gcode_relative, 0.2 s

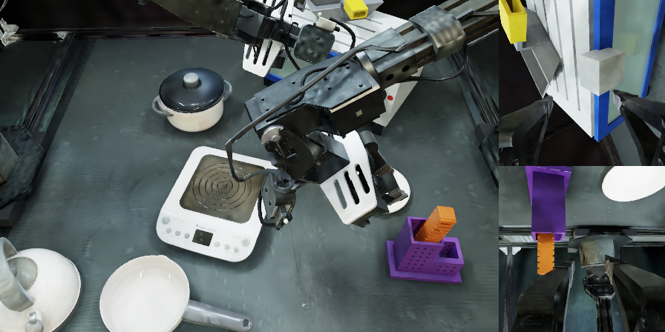R -107 -168 131, 14 -71 -69, 98 17 2, 31. L 207 -59 152, 67 -48 -56, -46 32 -83, 62. Camera -425 2 559, 63 2 -77, 1 -100 -2

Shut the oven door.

T1 G91 G1 X21.4 Y-4.0 Z-4.9 A-2.0 B-0.7 C7.8 S29.7
T2 G91 G1 X-0.6 Y-0.2 Z0.2 A0.0 B0.0 C0.0 S62.3
